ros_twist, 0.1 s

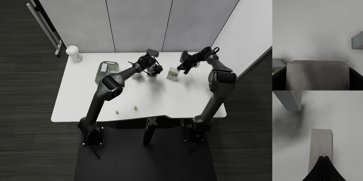R 409 -266 135, 24 54 -81, 93 -38 2, 0. L 405 -81 147, 44 -23 -87, -42 -91 3, 74. Camera -197 49 934, 48 -1 -88, -3 -100 -1

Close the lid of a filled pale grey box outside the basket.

right_twist: {linear: {x: -0.003, y: 0.005, z: 0.026}, angular: {x: 0.00, y: 0.00, z: 0.00}}
right_gripper: {position: 0.000}
left_twist: {linear: {x: 0.001, y: 0.015, z: 0.108}, angular: {x: -0.11, y: -0.14, z: -0.07}}
left_gripper: {position: 0.071}
